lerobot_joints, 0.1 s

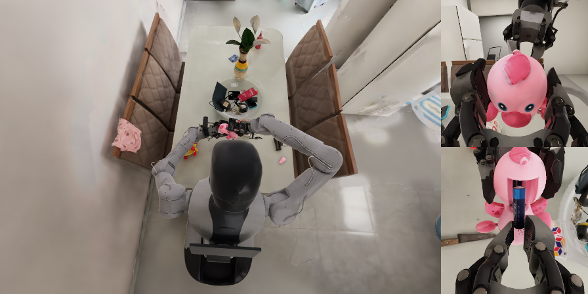R joints 50 -54 -42 -104 7 -27 25, 439 -31 279, 19 61 -77, 98 -9 17, 12. L joints 45 -64 -41 -68 66 -57 50, 446 15 275, 4 -89 46, -100 -5 -2, 69. Camera -35 37 1272, 34 1 -94, 6 -100 2
{"right_j1.pos": 49.7, "right_j2.pos": -54.3, "right_j3.pos": -41.9, "right_j4.pos": -103.8, "right_j5.pos": 7.0, "right_j6.pos": -26.8, "right_j7.pos": 24.8, "right_grip.pos": 10, "left_j1.pos": 45.0, "left_j2.pos": -63.9, "left_j3.pos": -41.4, "left_j4.pos": -68.3, "left_j5.pos": 66.1, "left_j6.pos": -57.1, "left_j7.pos": 50.4, "left_grip.pos": 58}

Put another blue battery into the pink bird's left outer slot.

{"right_j1.pos": 47.1, "right_j2.pos": -54.5, "right_j3.pos": -40.7, "right_j4.pos": -103.7, "right_j5.pos": 5.7, "right_j6.pos": -25.9, "right_j7.pos": 23.1, "right_grip.pos": 0, "left_j1.pos": 45.0, "left_j2.pos": -63.9, "left_j3.pos": -41.4, "left_j4.pos": -68.3, "left_j5.pos": 66.1, "left_j6.pos": -57.1, "left_j7.pos": 50.4, "left_grip.pos": 23}
